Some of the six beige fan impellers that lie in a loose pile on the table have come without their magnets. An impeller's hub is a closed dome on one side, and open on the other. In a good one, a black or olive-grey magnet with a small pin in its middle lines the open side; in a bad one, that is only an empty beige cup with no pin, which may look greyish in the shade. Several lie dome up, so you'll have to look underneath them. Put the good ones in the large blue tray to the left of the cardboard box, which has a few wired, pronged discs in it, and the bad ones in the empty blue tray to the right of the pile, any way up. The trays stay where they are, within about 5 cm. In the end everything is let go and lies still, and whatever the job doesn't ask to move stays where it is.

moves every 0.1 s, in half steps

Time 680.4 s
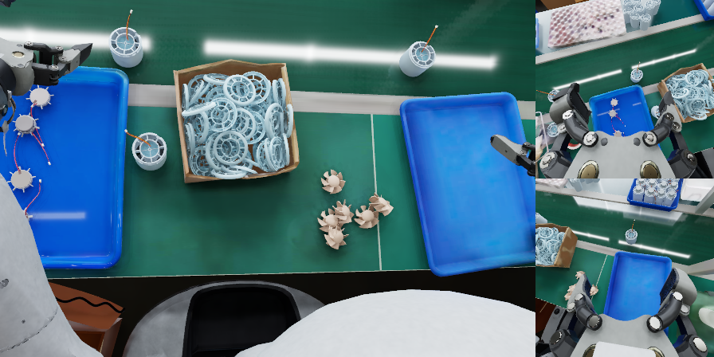C575 R623659309475559577596502530121e618648189 L451655330519559579597501477121e469650215

R490510494500486496460 L512504495486504493460
R481522487498470494460 L527510489473510487460
R479530483496466492460 L530506491471512485460e432482531
R481530485496466492467 L530506491469512484460e419476524
R479530483496464492479 L527512487467514488469
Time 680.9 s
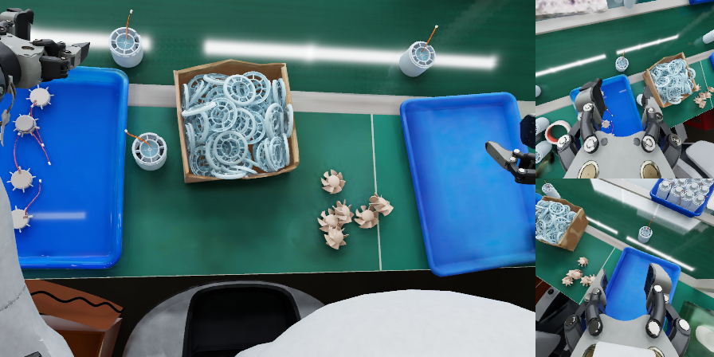C575 R618665305459562567584497554063e626645188 L458657327533572560594481471056e456646221

R481530483496466492491e568468499 L529508489469514486484
R479528485496466492500e576462502 L527512487467514486500e387436515
R479532481496464490500 L525514485467512488500e403432521
R479530481496464490500 L525514485467512488500
R479530483496464492500e565462521 L527512487467512486500
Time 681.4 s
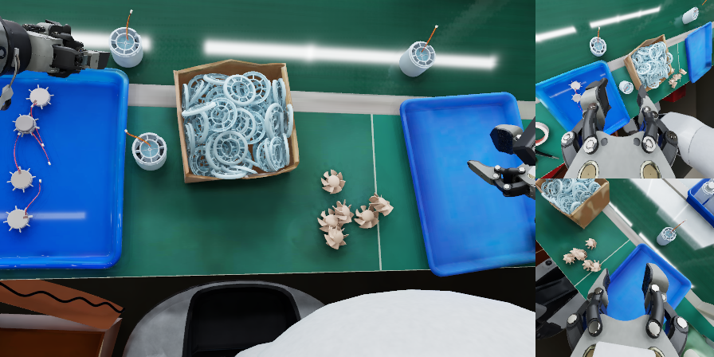C575 R611672301445566550563493578058e641638191 L466659323550580533586459469047e434631228

R479526487498464492500e571458525 L527510487467512486500e448434542
R483532481497464488500 L525512487469512486500e454432544
R481530483496464490500 L523512487469512488500
R479528485496464492500e584424550 L523512487467512488500
R483530481496464490500 L527510489467512486500e483436559
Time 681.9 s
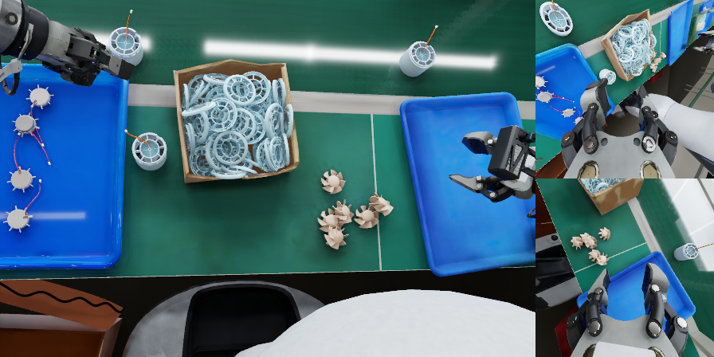C575 R605678297436571530534491593058e658625201 L475662319564577502575438475047e426617240

R485532481497464488500 L523510489467512486500
R481528483496464490500e551434573 L521512489467510488500
R483526485498462490500e542436578 L523510489469510488500
R487528485499462488500 L527512483473510489500
R487526487499464488500 L531514477474508491500
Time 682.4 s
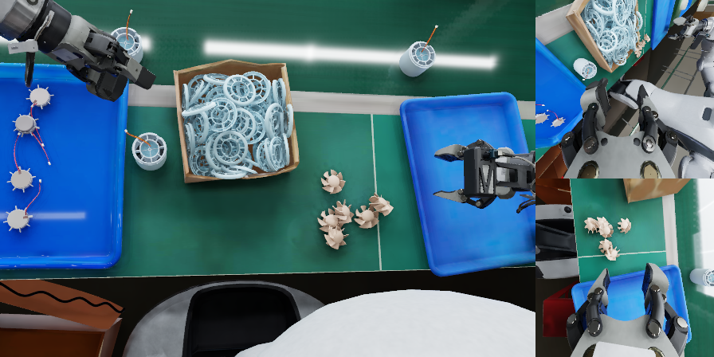C575 R600686291436576507501492600058e668612218 L483664315573564476563423488047e427603254

R482522491498464490500 L538516466480504491500
R484522491500464490500 L542518460484500491500
R486520495500466492500 L546518450490496492500
R484516497500470492500 L547520444496494494500e473494469
R490510504502478494500 L534514454498496496500e477486477
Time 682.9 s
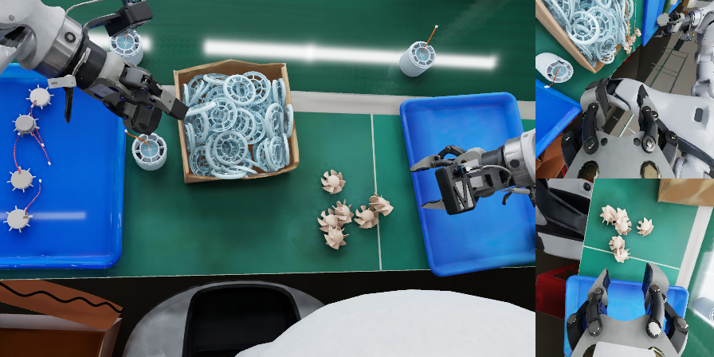C575 R595693287442580488472495596058e668606235 L494668305578556473557418496047e425602252

R486508501502480496500 L532514452500496498500
R486514497500478494500 L540512450504492498500
R484514495498476496500 L543516440502492496500
R484514497500476496500 L543516438504490496500
R484514495500476494500 L543518438506490498500
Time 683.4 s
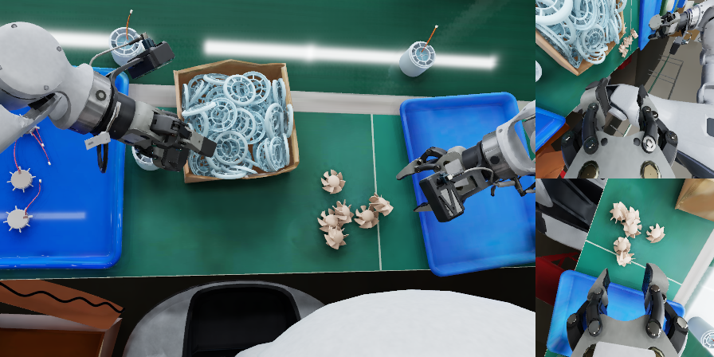C575 R592697285449582476454497589058e665604246 L505671293582555483555417497047e419600243

R482514493500476494500 L541516440504492498500
R488508497500482496500 L528510457502494498500
R490508500500486498500 L522510463502494500500
R492508498500488498500 L522510467504494500500
R490508496500488498500e484486533 L524508465502496498500
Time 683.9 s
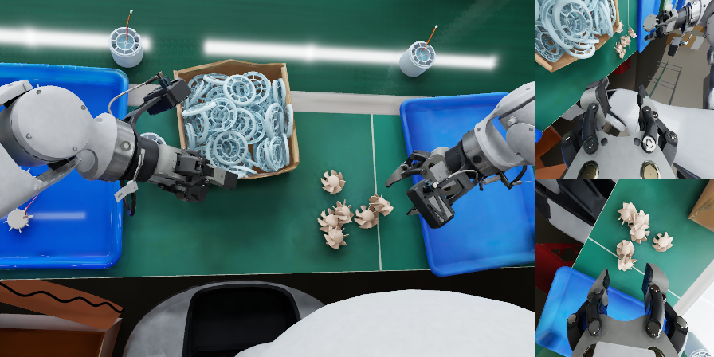C575 R590699284455584469441499581058e661603253 L512673284583555490555416497047e416599237

R492506498500490498500e484480533 L517508473
R496504502500492496500 L513508479500496500500
R496502502500494498500 L511506483
R494502500500494500500 L509504482502498500500
R496502500500494500500e489480523 L507504486
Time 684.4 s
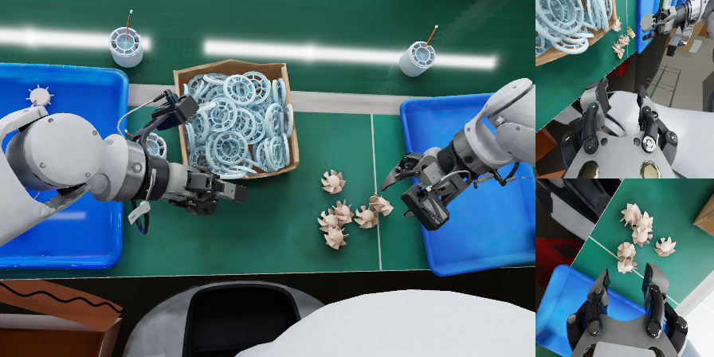C575 R589701283458584466437500577058e658600258 L515674280584554494554416497047e415599235

R496502500e487476527 L505504486
R500502500500496496500 L507504488500498500500
R500502502500496498500 L507504488
L504504490
Re491484516 L500504494
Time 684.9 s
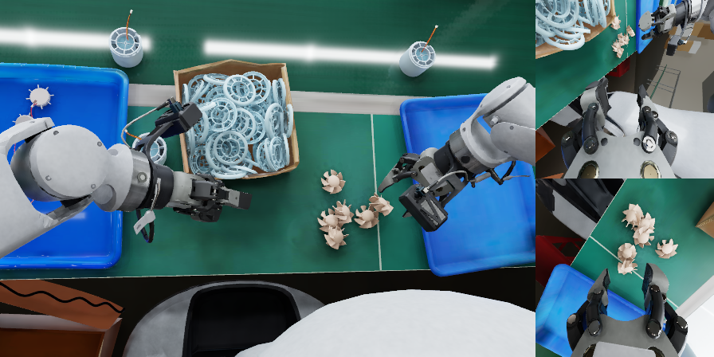C575 R588701283460584464435501576058e656597262 L517675278584554495554416497047e415599234

Re491484514
hold
hold
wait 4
R498516498500488500500
R496532496502476500500
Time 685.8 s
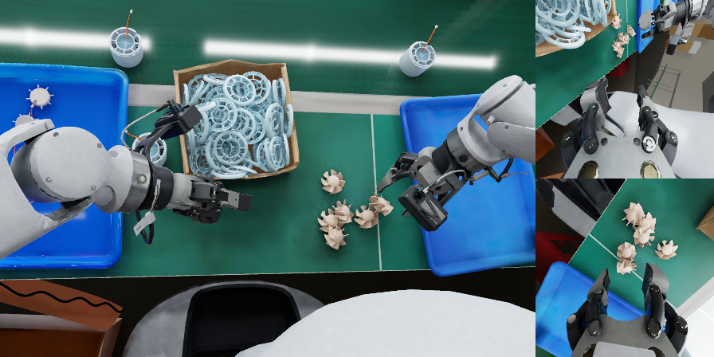C575 R588703283462585463430500572058e654596265 L517675277584554494554416498047e415599234

R496538496500480498500
R496534494498488498500e464502532
R500530496500494498500e473498527
R502526498
R502516500
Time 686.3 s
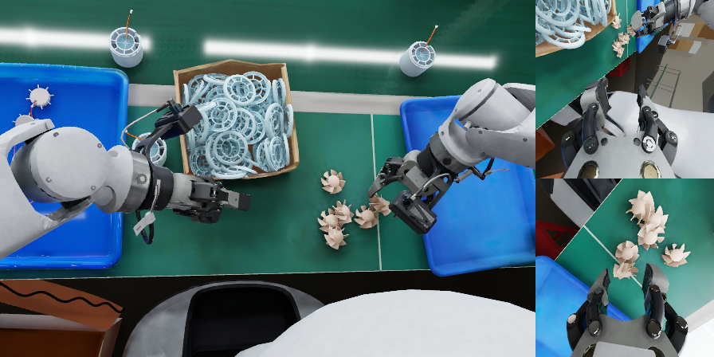C575 R588710283465585460425500566058e647597271 L517675277584554494554416498047e415599234

R500514498
R500516496
R500516496e485498513
R500510496e485494513
R504508500
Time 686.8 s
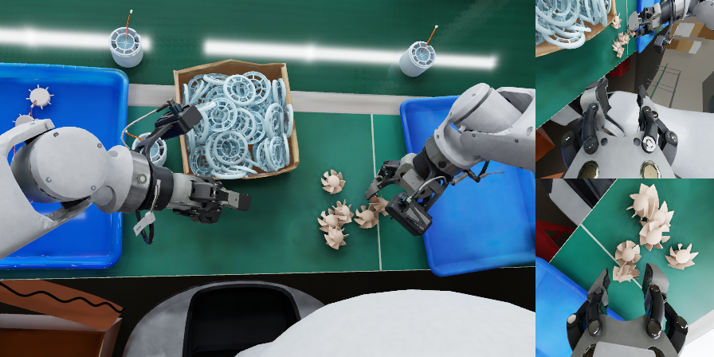C575 R588713283465585460425500566058e645598273 L517675277584554494554416498047e415599234

R502510500
R500512498
R500512496
R500508496498500500460
R500504496500500500460
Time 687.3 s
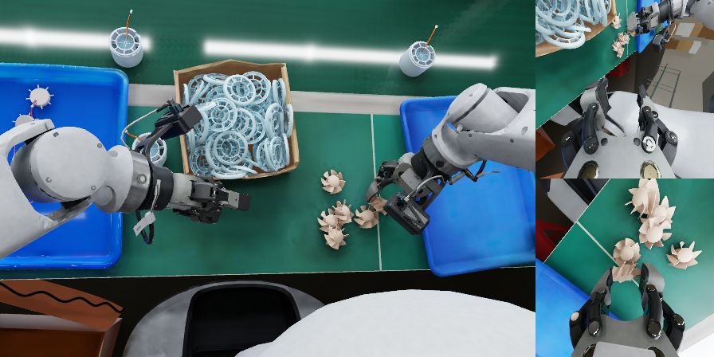C575 R588715283465585460425500566046e644598273 L517675277584554494554416498047e415599234

R500502496500500500460
R500502496500500500460e496494506
R502502496500500500460e494494506
R504502498
R502502498
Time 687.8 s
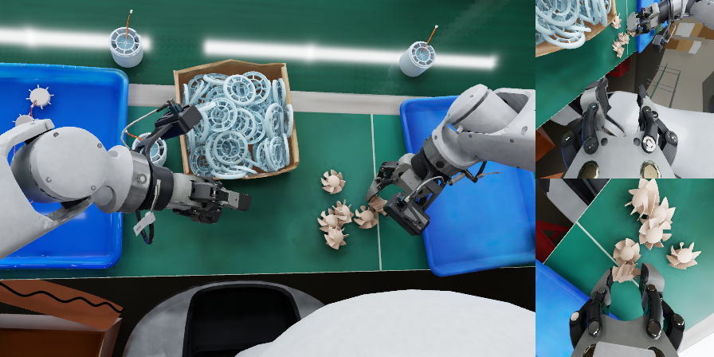C575 R588715283465585461425500566046e643598274 L517675277584554494554416498047e415599234

hold
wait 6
R498476498498506502490
R496450498498514502490
R488440501500522506490
R480442503500524508490
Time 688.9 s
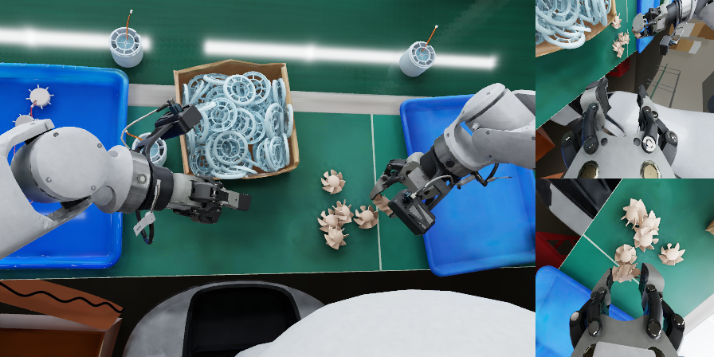C575 R586708282461584463431500572046e648594271 L517675277584554494554416498047e415599234

R472450499500528508490
R466454498500532508490
R462458496498534508490e529484471
R460462496498536510490e525488473
R460462494498534510490
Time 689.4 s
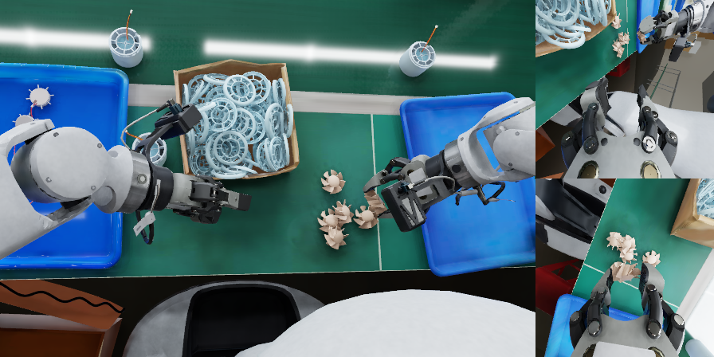C575 R577697281445580476458498591046e657590263 L517675277584554494554416498047e415599234

R460464492498534508490
R458462496500536508490
R458462494498536510490
R458462494498536510490
R458462492498534508490
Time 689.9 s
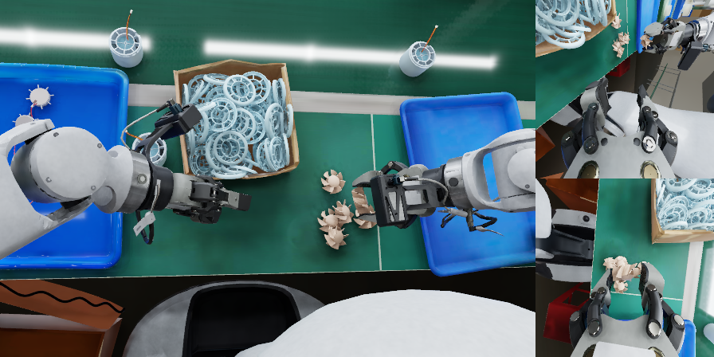C575 R567689281436577494487497599046e662590256 L517675277584554494554416498047e415599234

R456462490498534510490
R456464490498534510490e515518471
R459464488496534510490e511520475
R457464488496536510490
R474478491498520506490
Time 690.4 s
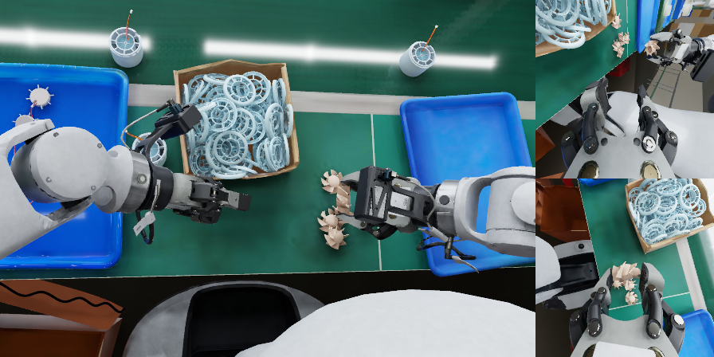C575 R556680279432572515521500598046e665593250 L517675277584554494554416498047e415599234

R490490490
hold
hold
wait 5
R528508501500498498490
R556518501498498494490
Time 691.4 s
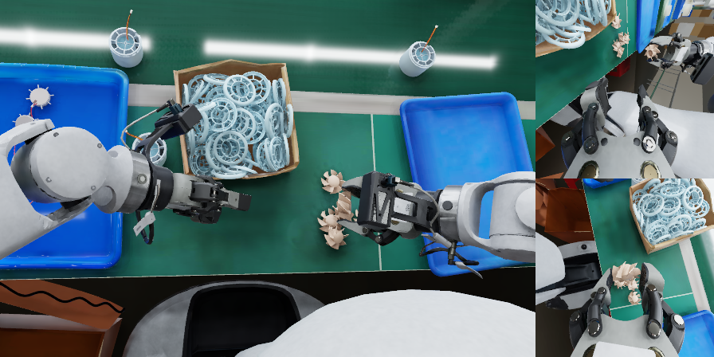C575 R559680278431572513520501598046e666593248 L517675277584554494554416498047e415599234

R576524508498502490490
R552514509500502494490
R552514511500502494490
R562518507500498492490
R576522510500500490490
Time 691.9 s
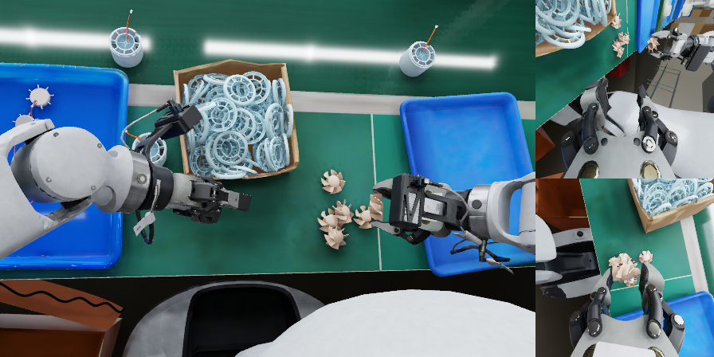C575 R574685278436576511518501598046e670591238 L517675277584554494554416498047e415599234

R550514508
R550514508500502494490
R562518503498498494490
R578522508498500492490
R552514509500502494490
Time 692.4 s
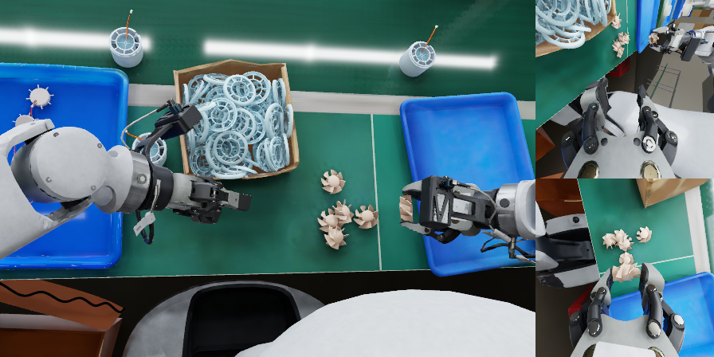C575 R588689278440580510517501599046e672590230 L517675277584554494554416498047e415599234

R550514508500502494490
R562518505500498492490
R578522508500500490490
R550514506
R550514506500502494490
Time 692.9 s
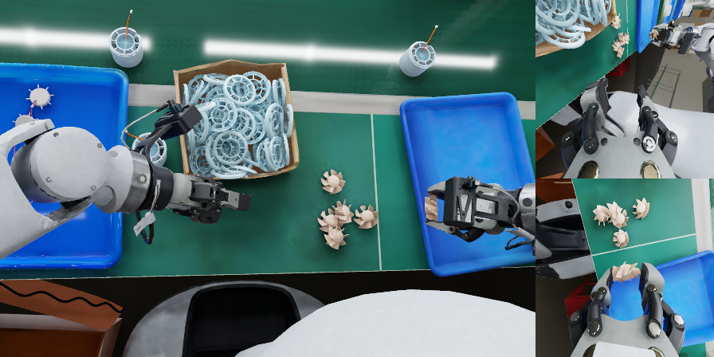C575 R601693279444583509516500599046e673589225 L517675277584554494554416498047e415599234

R562518503498498494490
R576522506498500492490
R550514506500502494490
R544522506500500494490
R550534504
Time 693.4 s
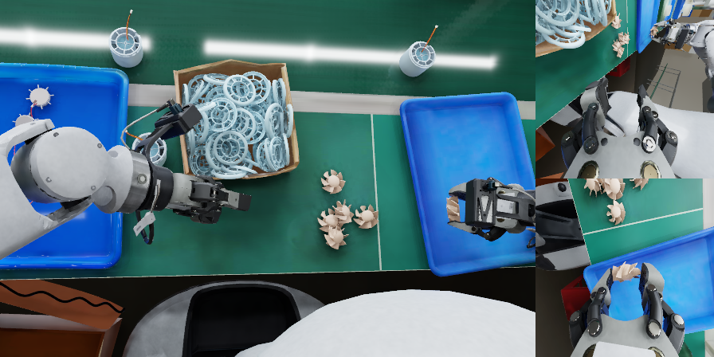C575 R615698279448585508514500599046e673589223 L517675277584554494554416498047e415599234

R552538503498500494490
R530524499498500494490
R514524501
R510530500
R510534496
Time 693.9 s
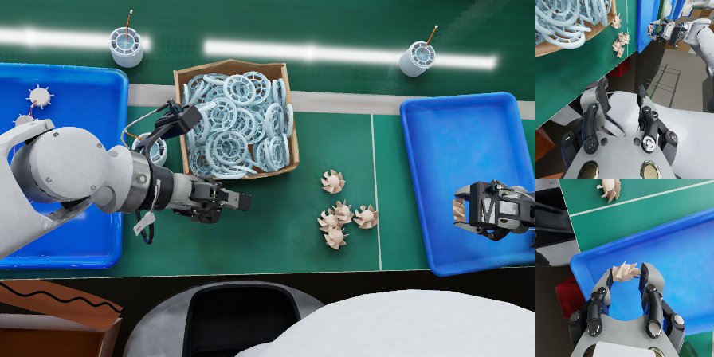C575 R621705280450586507515500599046e673590227 L517675277584554494554416498047e415599234

R508528498e497514512
R506522498e498514506
R504520494
R504516494
R504512500500500498490
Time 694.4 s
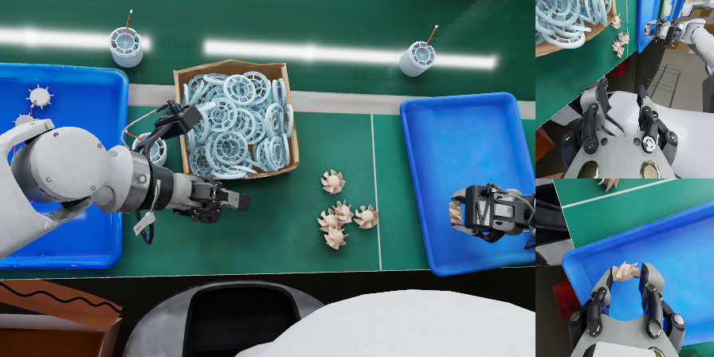C575 R622710279450587507514500599046e672592230 L517675277584554494554416498047e415599234

R504512502
R504514500
R504512500
R502506500498498498514
R500502500500498498513
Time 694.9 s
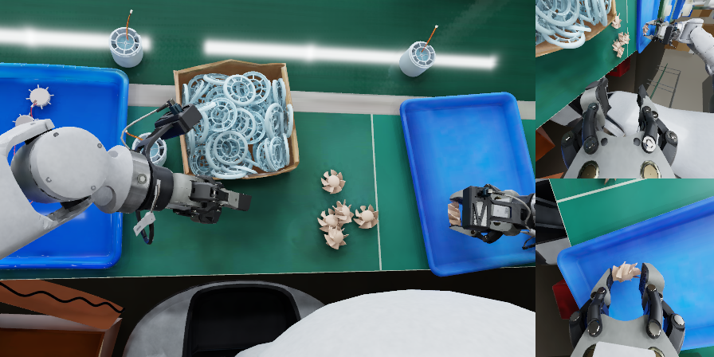C575 R623712279451587506514501599051e672593231 L517675277584554494554416498047e415599234

R500502502500500500510
hold
hold
hold
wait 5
R490466500500500496500
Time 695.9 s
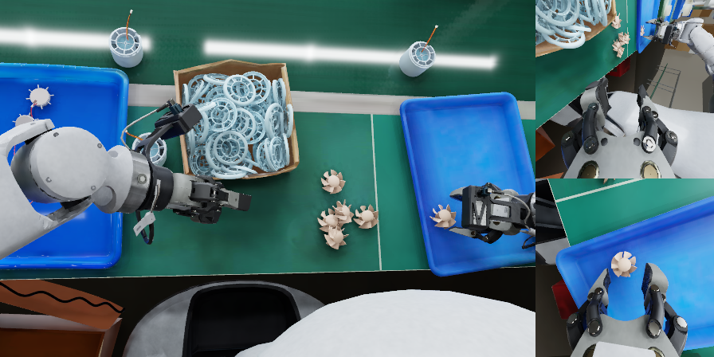C575 R623711279452588505514501599056e672593231 L517675277584554494554416498047e415599234

R482434499500498494500
R456434508504498494500
R441456509502498492500
R456476502
R452492504502496496500
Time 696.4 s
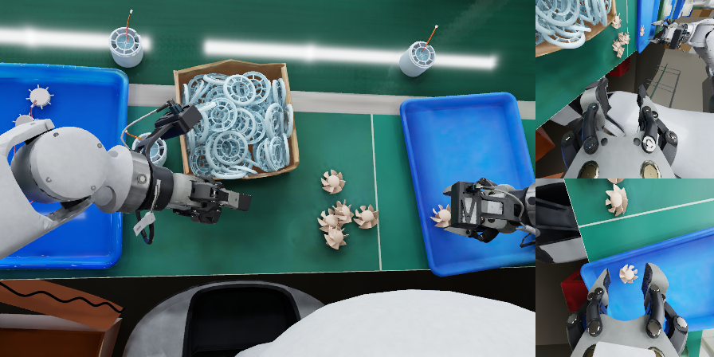C575 R614701279456590504512501599056e673590227 L517675277584554494554416498047e415599234

R440504501502496490500
R424504494500494492500
R424506492498494494500
R424506494498494492500
R428506495498494492500
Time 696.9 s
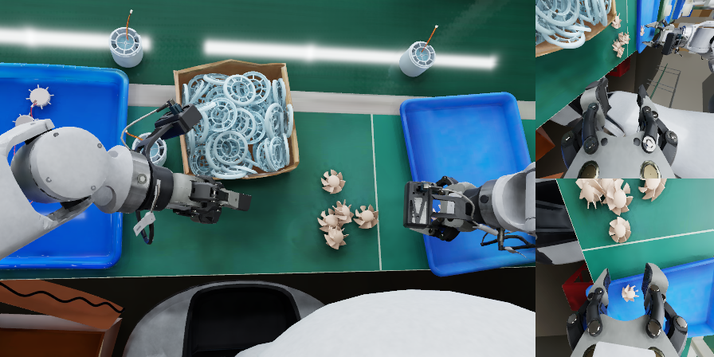C575 R597703279465594504510500599056e669594239 L517675277584554494554416498047e415599234

R450502494498494496500e487524527
R462502496e489524517
R464506496500498496500
R464504496
R468500496500496498500
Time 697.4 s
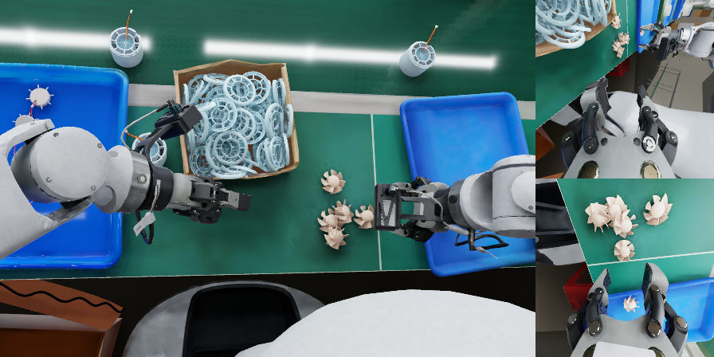C575 R588704278468595503508500600056e666599246 L517675277584554494554416498047e415599234

R476502497
R480502499
R484500497500498498500
R488500499
R486500499
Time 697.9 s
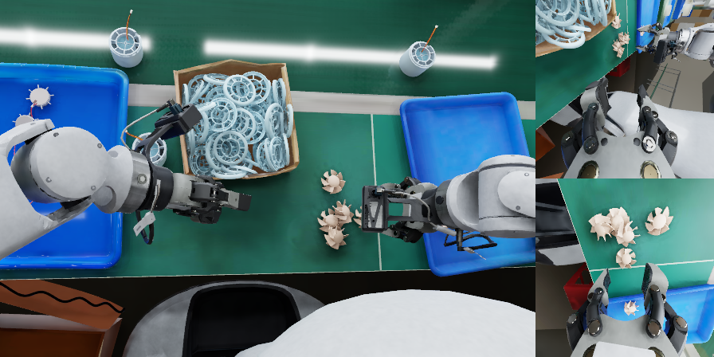C575 R584704278470595502506500600056e664600249 L517675277584554494554416498047e415599234

R488500499500500498500
R488500499
R490500500
R496500500
hold
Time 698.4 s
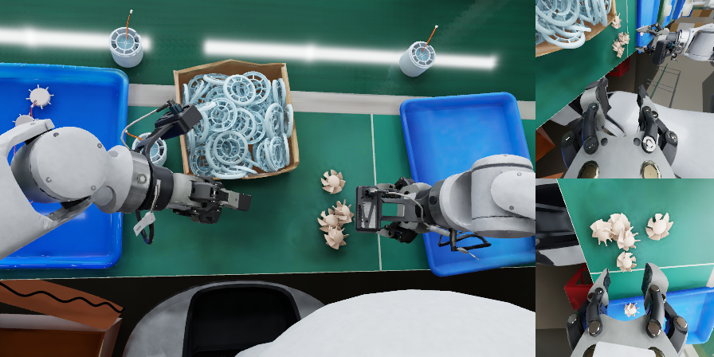C575 R582704278470595502506500600056e663601251 L517675277584554494554416498047e415599234

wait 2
R500516500
R500532498498500498500
R500526496
R498524498
R498524500
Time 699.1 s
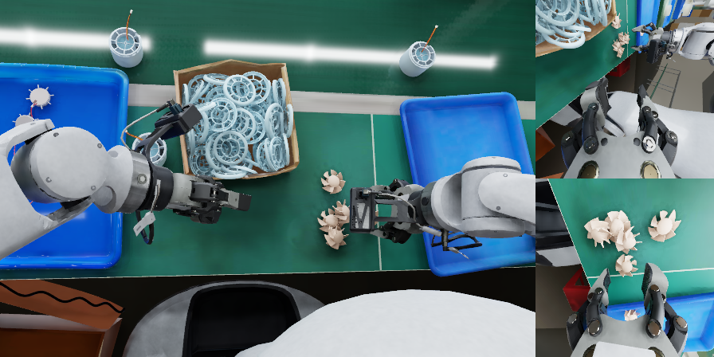C575 R582710278471596502506500600056e661604253 L517675277584554494554416498047e415599234

R500520498
R500516498
R500516500
R500516500
R500510500
